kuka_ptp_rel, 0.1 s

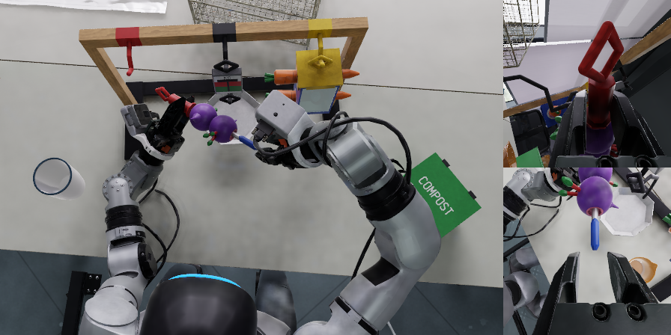R joints -102 -56 49 8 76 84 36, 300 -44 211, 14 59 -80, 85 -48 -20, 25. L joints -39 9 29 33 -80 56 -42, 381 100 171, 67 -49 55, -42 36 83, 18. Camera 86 -43 927, 24 2 -97, 10 -100 0

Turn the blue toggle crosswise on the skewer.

R: PTP_REL {A1 0.03, A2 -0.09, A3 0.05, A4 -0.02, A5 -0.25, A6 -0.11, A7 0.29}
R: GRIP(24.5)
L: PTP_REL {A1 0.00, A2 -0.10, A3 0.08, A4 -0.19, A5 -0.03, A6 0.06, A7 0.11}
L: GRIP(0.6)
